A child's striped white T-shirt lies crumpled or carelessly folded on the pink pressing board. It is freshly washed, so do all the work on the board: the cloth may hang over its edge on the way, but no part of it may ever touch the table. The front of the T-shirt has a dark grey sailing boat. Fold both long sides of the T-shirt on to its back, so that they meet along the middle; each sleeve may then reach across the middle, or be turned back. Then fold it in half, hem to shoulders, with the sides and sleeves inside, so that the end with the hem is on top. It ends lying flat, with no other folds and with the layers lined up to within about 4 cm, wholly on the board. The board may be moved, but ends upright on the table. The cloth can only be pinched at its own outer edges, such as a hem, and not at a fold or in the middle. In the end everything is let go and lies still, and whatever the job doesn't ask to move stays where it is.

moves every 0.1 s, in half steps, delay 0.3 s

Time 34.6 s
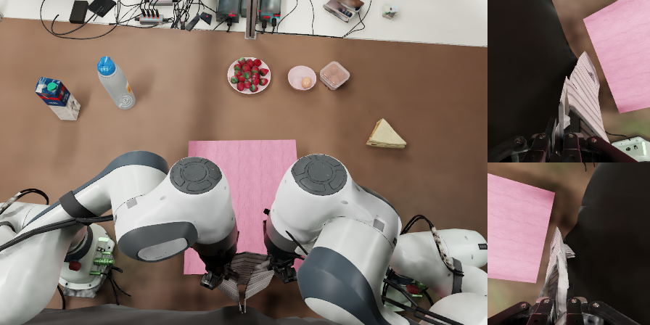C569 R519699267489597477525480405012e619673225 L496708261509595470537525589013e381671248

R496576665507514495490 L487586681519474504490
R495580663506508497490 L487592678518476505490
R496582661 L486598676517478507490
R497582659 L485600673515480506490
R496584658500496500490 L484600670512484507490
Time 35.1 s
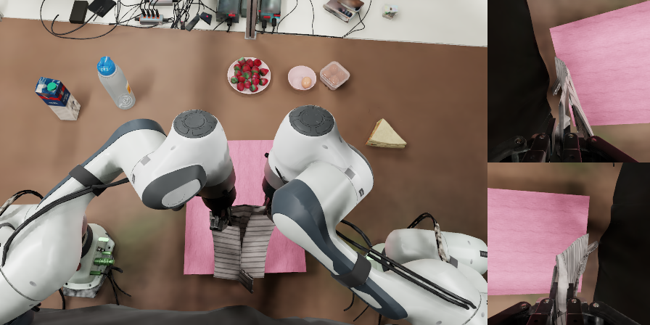C569 R519713299487598485508486401012e609673229 L497720293512596476519521596013e387671250

R496584658 L484600668509488505490
R495584656 L484600663506492506490
R493584655 L483598660503496504490
R491578654 L484592659
R488566656495496502490 L484586659
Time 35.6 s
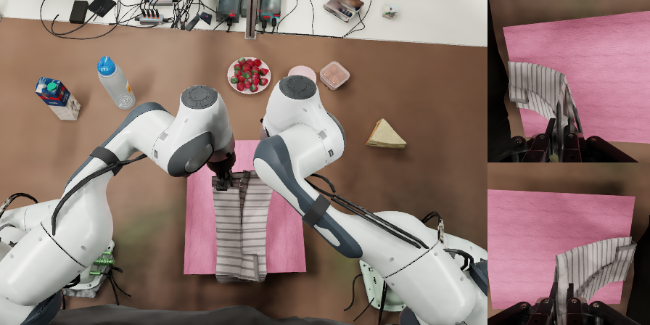C569 R519731329488599488506489401012e600669243 L497739324513598484505515599013e398672255

R484544659494496503490 L485570661497504501490
R482524662493496505490e454514658 L488554663496506503490
R484506668492496507490e439538649 L491534667495506502490
R487498670493496505490 L491524670495506502490
R488496663492496502490 L488518668494504503490
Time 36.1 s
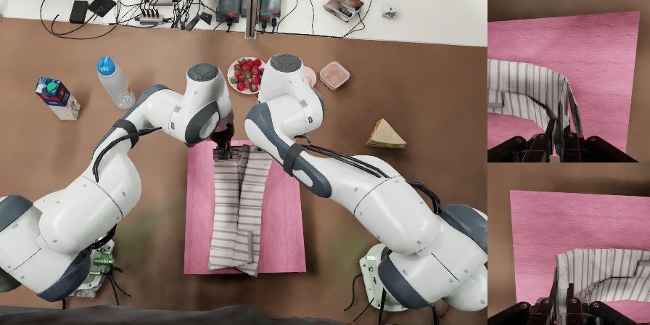C569 R519751357490599487506487401012e591667266 L495757352513598485502515599013e409671272

R485504661493498501490 L486520660493504505490
R481514643495496497490 L486522639493504508490
R479524626494496494490 L488530622495504509490
R478520591496496495490 L491536589499504511490
R480512564497496498490 L494540563500506512490
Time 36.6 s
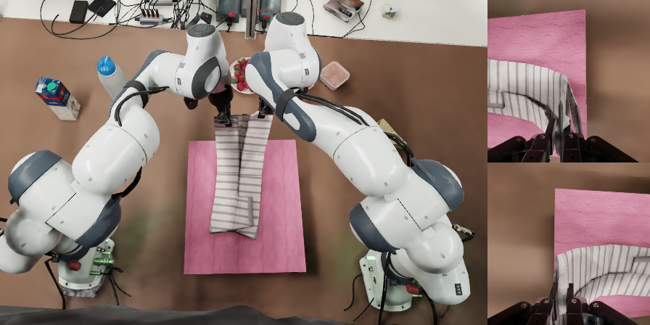C569 R520751386486597482507483402012e583674290 L495759381516597480503519598013e419674294

R481498538497494501490 L494536538501506510490
R484488521496494503490 L493530524500504509490
R487482511495496504490 L490524517499504506490
R490482510497496505490 L486522517499502506490
R491484511497498505490 L485520519497502505490
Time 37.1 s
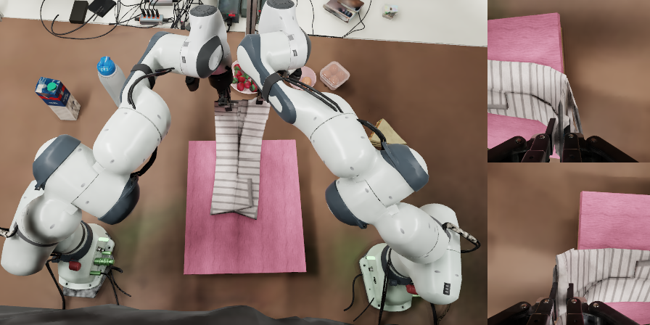C569 R519757399490598482506482402012e576685303 L495761393514597479504520598013e424680305

R491486511497498505490 L483522518497502505490
R493488512 L485520519
R494494510 L489518515
R494498506 L495510509
R495500502
